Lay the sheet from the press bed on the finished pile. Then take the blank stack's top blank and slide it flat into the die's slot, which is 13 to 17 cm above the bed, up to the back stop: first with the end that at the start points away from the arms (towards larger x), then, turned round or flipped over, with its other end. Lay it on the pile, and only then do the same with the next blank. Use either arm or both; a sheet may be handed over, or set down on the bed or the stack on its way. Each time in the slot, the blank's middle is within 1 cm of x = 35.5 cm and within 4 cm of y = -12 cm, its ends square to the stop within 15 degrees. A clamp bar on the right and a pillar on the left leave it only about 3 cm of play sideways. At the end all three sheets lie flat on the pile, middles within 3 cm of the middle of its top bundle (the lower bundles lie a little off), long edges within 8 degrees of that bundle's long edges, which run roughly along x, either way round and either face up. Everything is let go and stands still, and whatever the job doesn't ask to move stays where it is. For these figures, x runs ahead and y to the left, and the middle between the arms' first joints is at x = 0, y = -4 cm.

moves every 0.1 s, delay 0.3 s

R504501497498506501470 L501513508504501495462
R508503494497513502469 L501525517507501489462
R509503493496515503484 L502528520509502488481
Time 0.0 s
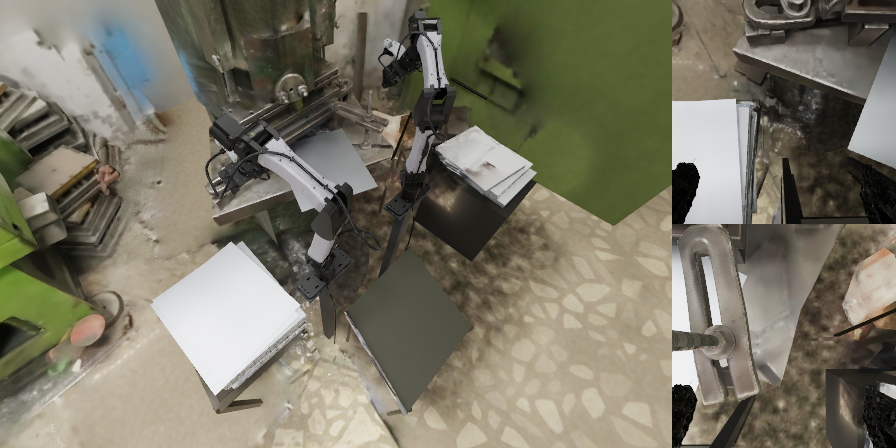C557 R549683523471588537574496568094 L431682407471589535575498567094

R512502491496519503500 L502527525512502487500
R514497490498521504500 L501528528515502486500
R513496489499520503500 L502524527514501487500
R513497489498521503500 L502527528515501485500
R513499490498522504500 L503527530516501485500
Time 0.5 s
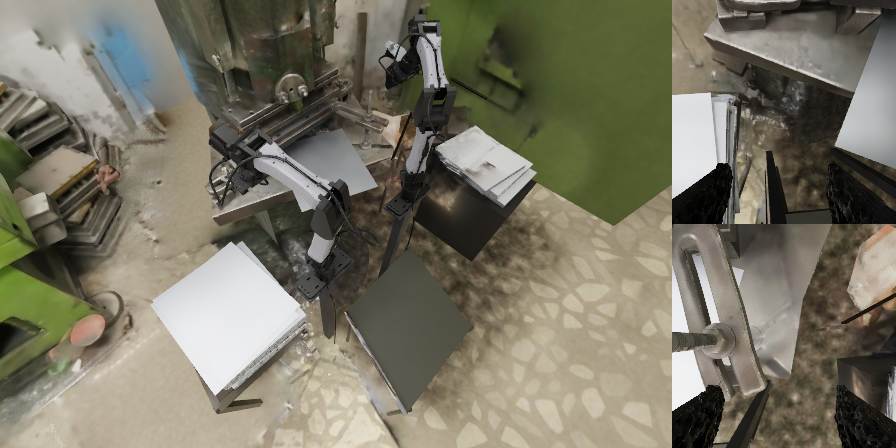C557 R551686522473590534581502558064 L433693411483591539575486565056

R512500491498520503500 L503524526515501486500
R512501491498521504500 L504525527516501485500
R511500490498522504500 L505526528517502484500
R511500491498520503500 L505522525515501486500
R511501491498521503500 L506524525516502484500
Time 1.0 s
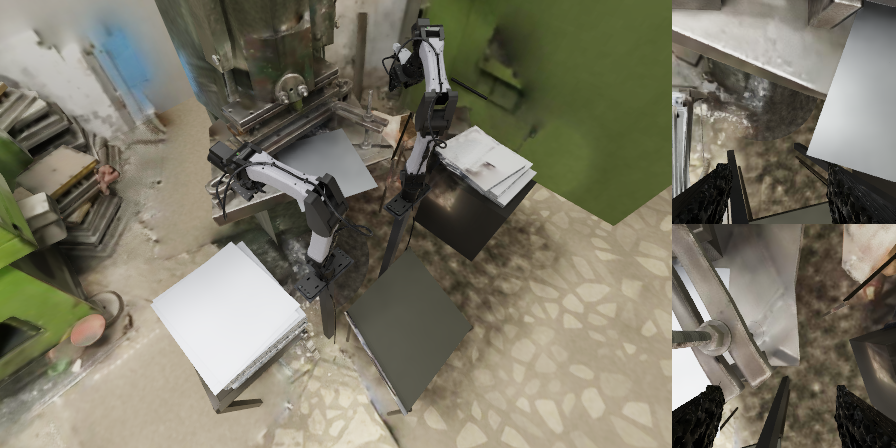C557 R555688518478591535592508538064 L434706419500587549571465561056

R511502490498523503500 L507525526517501484500
R510502491498520503500 L507520522516501486500
R511502491498522503500 L509523522516501484500
R511503490498524504500 L510523524518501483500
R510503491498521503500 L509519520516501485500
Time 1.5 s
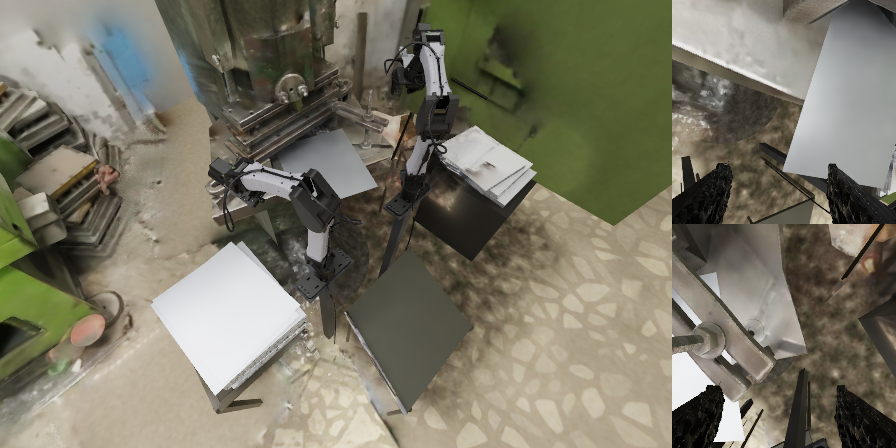C557 R557690515483593533598513515064 L436719426516578560563445555056

R510503490499522503500 L512521519516501483500
R511503490498524503500 L512521520518502483500
R510503491499520502500 L510515517516501486500
R510503491498522503500 L514519515517501483500
R511506489498524503500 L516518516519501482500
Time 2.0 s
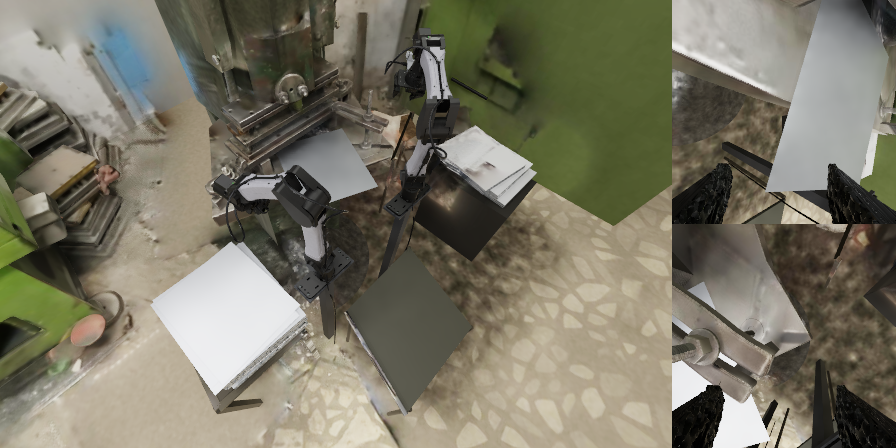C557 R559693512486594532598517492064 L440731431529566569552428546056

R510504491499520502500 L513512513516501485500
R510505490498522502500 L516514511516502483500
R510505489498524503500 L518512512519502483500
R511509486497528503500 L525518510521502479500
R511510485497530503500 L530519507521503476500
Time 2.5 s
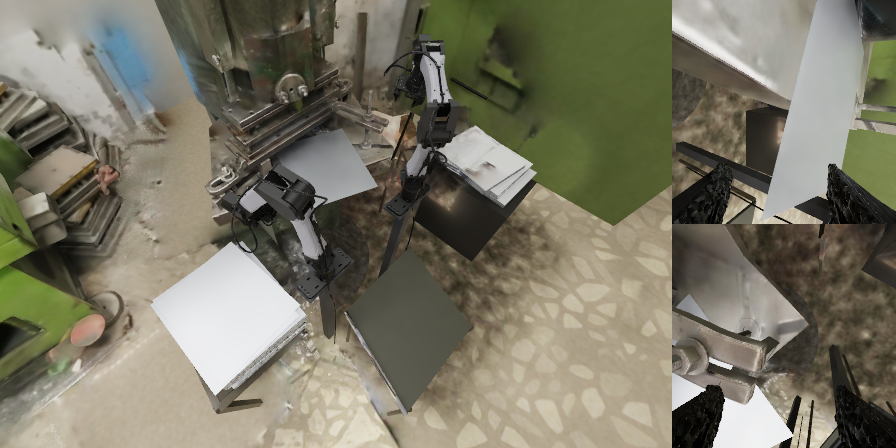C557 R561696509490595529593519468064 L445743435540550577538415536056

R512510486497531503500 L529511505522503477500
R511511486497531503500 L528504505524504478500
R510512486496531503500 L520495504520504484500
R510512485496531503500 L511488504515503490500
R510511485497531503500 L503483504511503495500
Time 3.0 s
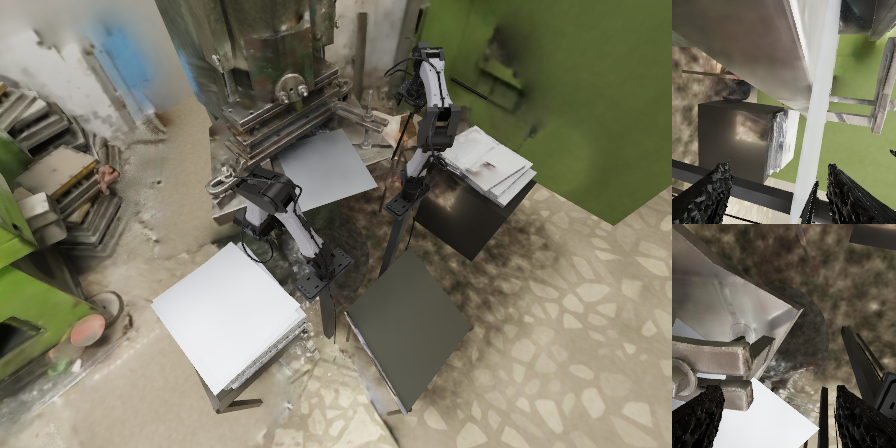C557 R563701504494597525578520441064 L454755436549526583515403521056

R510512484497531503500 L504485502508502496500
R509512484497531503500 L505488501506502495500
R509513484496531503500 L505489501506502495500
R509512484496530502500 L506489500505502495500
R509510485497527502500 L507490499504502494500
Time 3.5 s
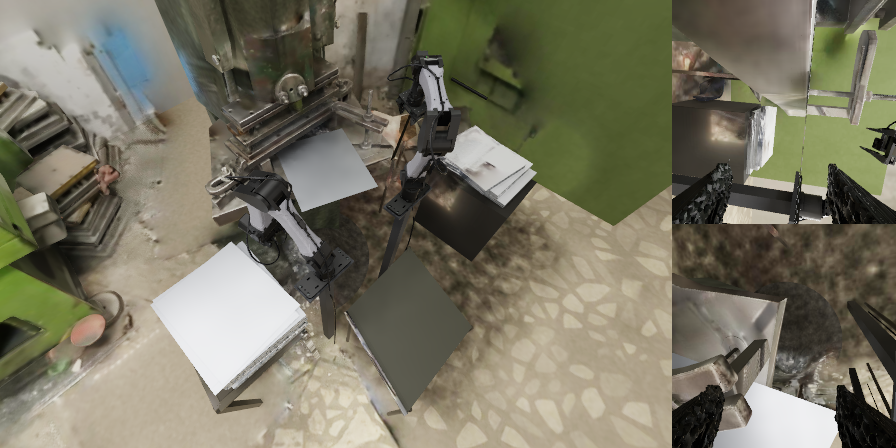C557 R565707499497598519552518417064 L456755437551513585509401510056

R509508487497524501500 L508491499504503494500
R508505490499517500500 L508491499504503494500
R507505491499515499500 L507491499504502495500
R507505490498514499500 L506491500504502495500
R507505489498515499500 L506491500504502495500
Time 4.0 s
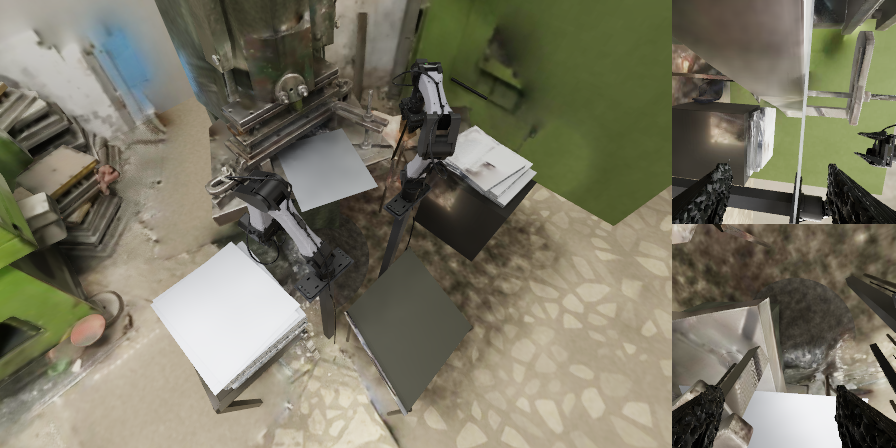C557 R566712495497599514525514404064 L456755437551513585509401509056

R507506488498515500500 L507491499504502494500
R507506488498513499500 L507491499504502494500
R507503491498510499500 L508491499504503494500
R506501493499507498500 L508491499504503494500
R506500494499505498500 L507491499504503494500
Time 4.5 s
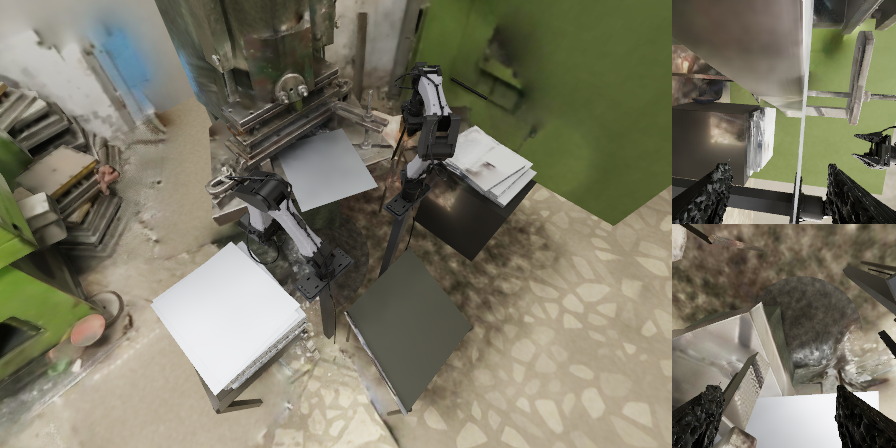C557 R567714493497599512510512401064 L456755437551513585509401509056

R506500494499504498500 L507491499504502494500
R505500494499503498500 L506491500504502495500
R505500494499503498500 L505491500504502495500
R505500494499503498500 L506491500504502494500
R505500494499503498500 L507491499503502494500
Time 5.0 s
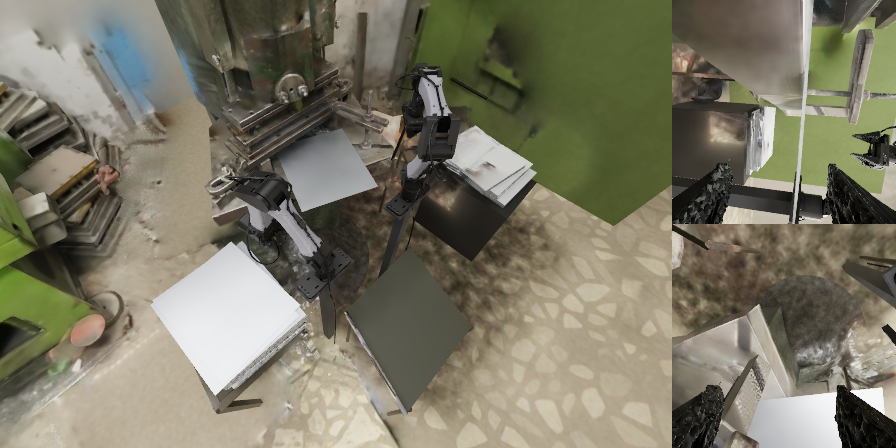C557 R567714493497599511505512401064 L456755437551512585509401509056

R505500494499503498500 L507491499503502494500
R505500494499502498500 L507491499503502494500
R505500494499502498500 L507491499503502494500
R504500495 L507492499503502494500
R503501496 L507492499503502494500
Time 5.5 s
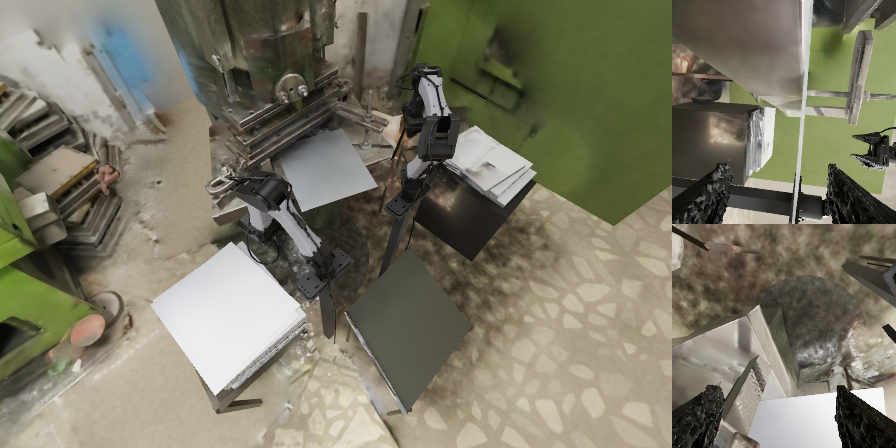C557 R567714493498599512504512401064 L456755437551512585509401509056

R503501496 L507491499503502494500
R503501496 L507491499503502494500
R502501496 L507491499504502494500
R502501496 L507492499504502494500
R502501496 L507492499504502494500
R502501496 L508492499503503494500
R502501496 L508492498503503494500
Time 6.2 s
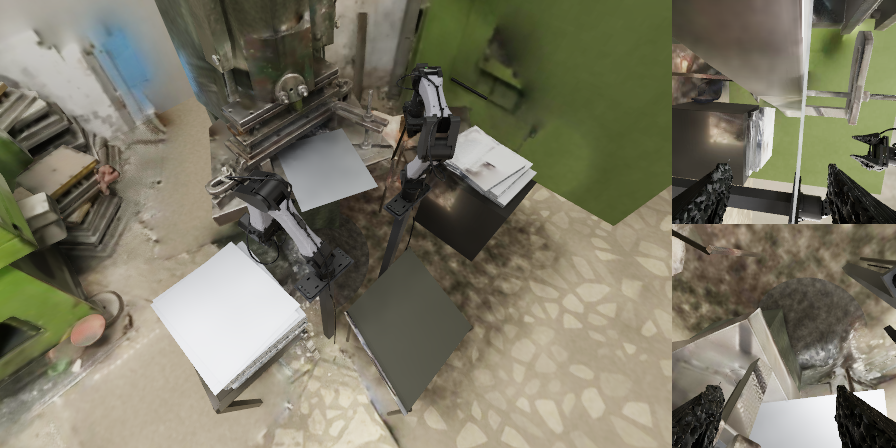C557 R568714493498599512503512401064 L456755437551512585509401509056

R502501496 L508492499503503495500
R502500496 L506491500504502495500
R501500497 L505491501504502495500
R501500497 L505491501504502495500
R501500497 L506491500504502495500
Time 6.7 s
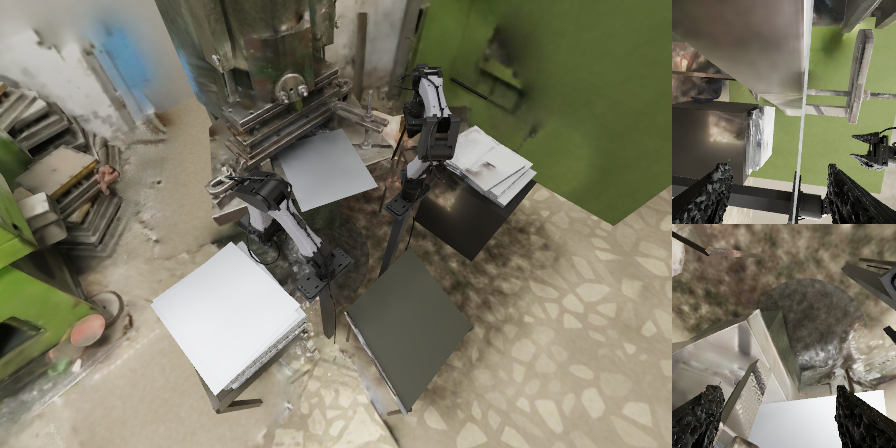C557 R568714492499599512503512401064 L456755437552512585509401509056

R500501497 L506491500504502495500
R500500497 L506491499504502495500
R500501497 L507492499503502494500
R500500498 L507492499503502494500
R500500498 L507492499503502494500
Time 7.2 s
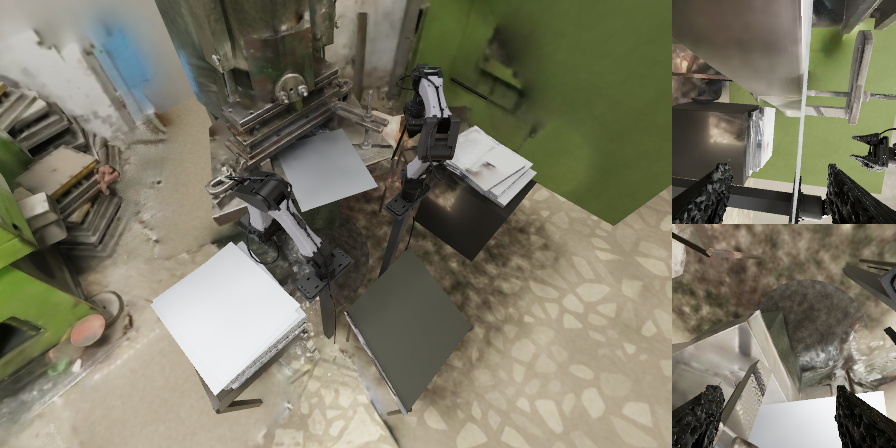C557 R569714492499599512503512401064 L456755437551512585509401509056

R500500498 L507492499503502494500
R500500498 L507492499503502494500
R500500498 L516492502503506494500
R500500498 L525493506503509494500
R500500498 L532495508503512495500
R500500498 L533496508503512496500
R500500498 L532498506502512495500
R500500498 L532499505502511495500
R500500498 L522499502501508495460
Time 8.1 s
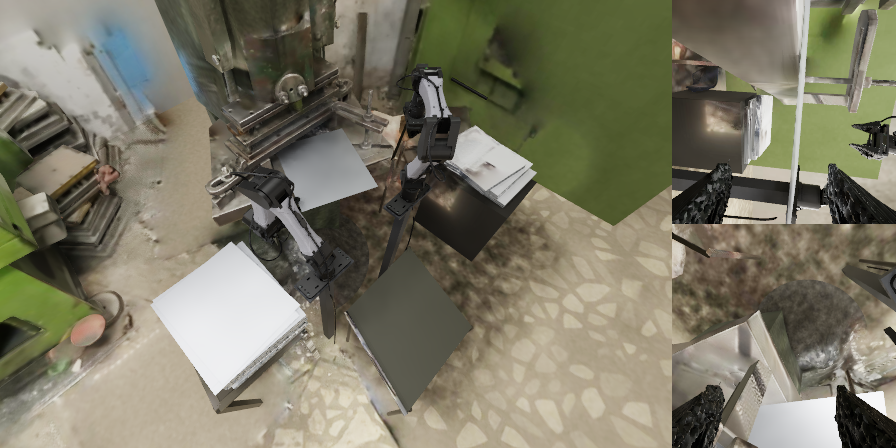C557 R569714492499599512503512401064 L463754440559511580509401507056

L512498500502504496460
L505497498502502496463
L503497498502501496482
L502502498
L501509499496500501500
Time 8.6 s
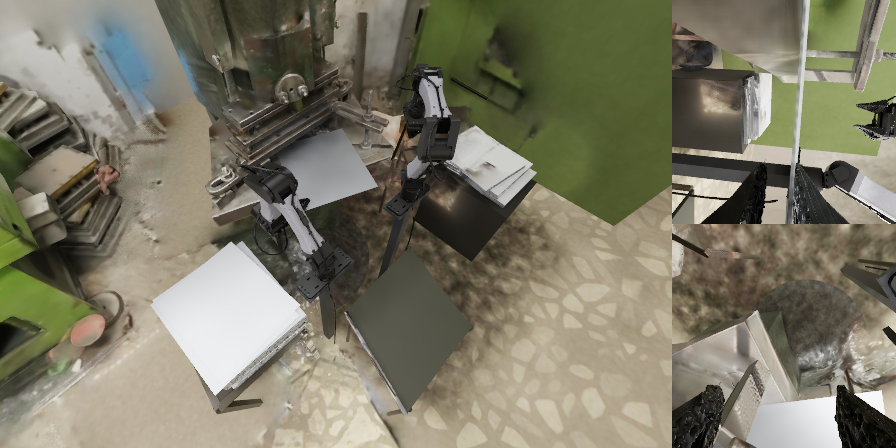C557 R569714492499599511503511401064 L471754442567509573508400504011

L501509498496500501500
L501509499496500501500
L499503497494500501499
L498497496492501500499
L497488493489503500499
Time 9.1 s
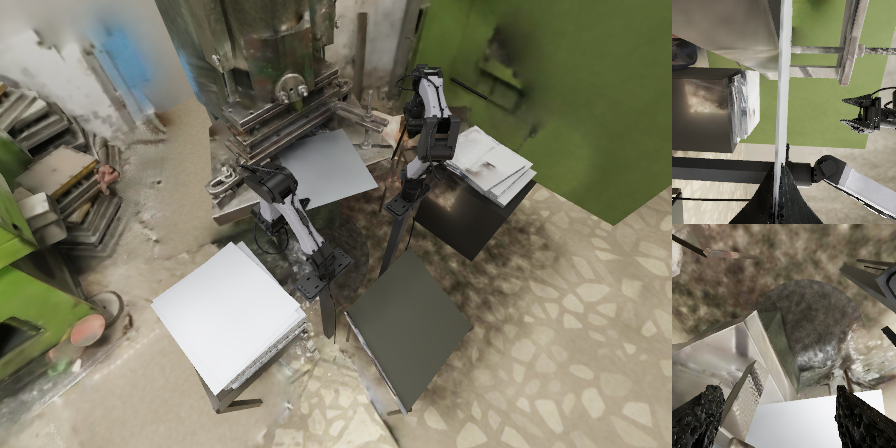C557 R569714491499599511503511401064 L472751441568504573505400500002

L499480489487505499499
L501469481485508498499
L502461472484510497499
L500460462489513500499
L498459455495516503499
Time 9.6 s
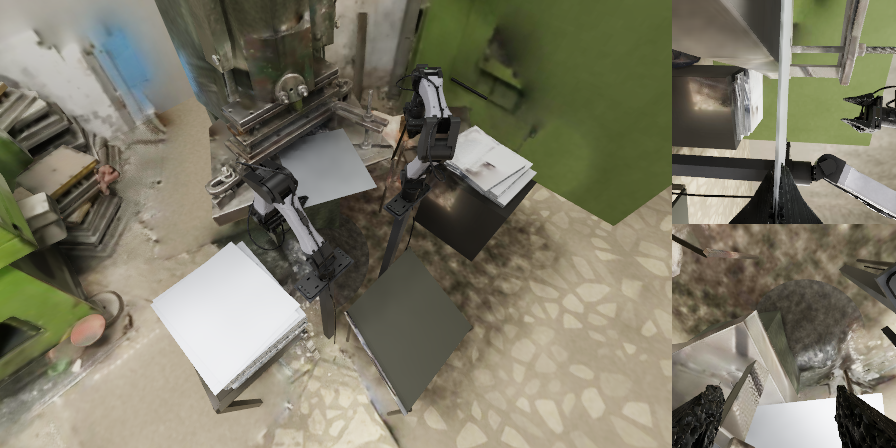C557 R569714491499599511503511401064 L470749443570507571508400502002

L499471445500518504499
L502483438505520504499
L507492444506519502499
L517494447509521505499
L522494449512523509499
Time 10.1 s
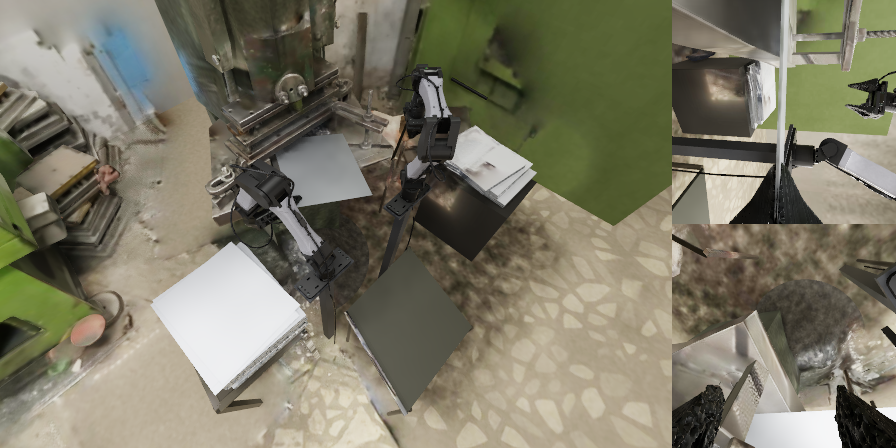C557 R569714491499599511503511401064 L464741434573515566517402503001

L523494456510521507499
L530481466505521507499
L532467478504519510499
L528462486503516511499
L528456495505517516499
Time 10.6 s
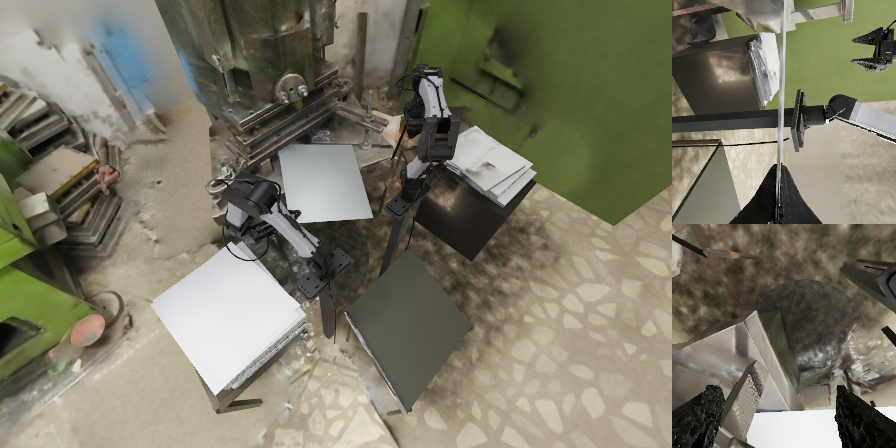C557 R569714491499599511503511401064 L467743419580516558525403492001

L528455501508518519499
L526458502503512511499
L528455504499509507499
L529449509499506505499
L524450512
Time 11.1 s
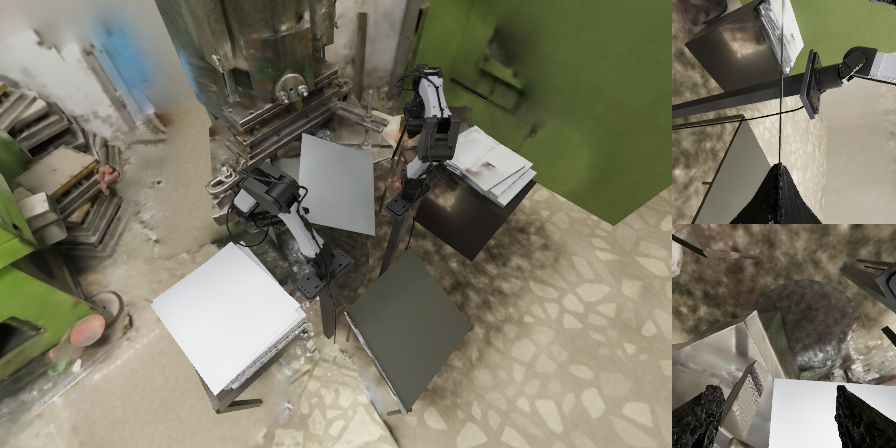C557 R569714491499599511503511401064 L476735416584535541546414479001

L524445515503502501499
L525444518504503501499
L528441520505506504499
L532439519506508506499
L532444517506508505499
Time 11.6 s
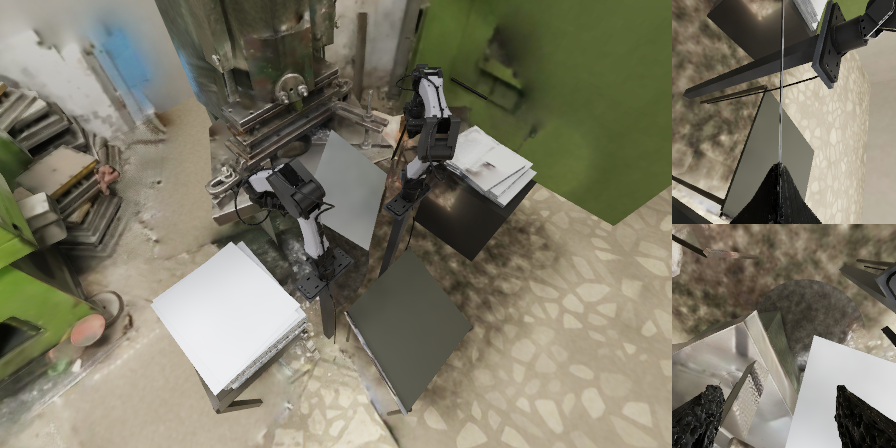C557 R569714491499599511503511401064 L483729417579556524561426470001

L530448515505508506499
L528454513505509506499
L527457513506510507499
L525463512507511507499
L523467512508513508499
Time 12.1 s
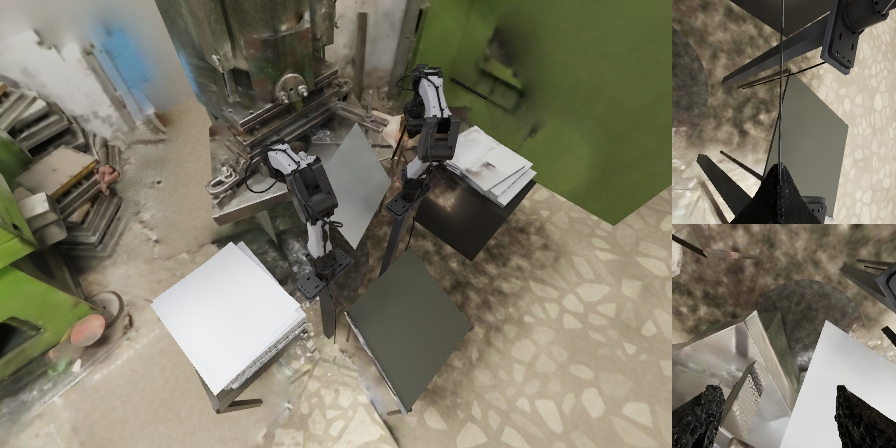C557 R569714491499599511503511401064 L489720425566574512570445455001

L519476512508514509499
L514484512507514510499
L510495512505514511499
L506504514504515512499
R488503490497496504500 L503510516504516512499
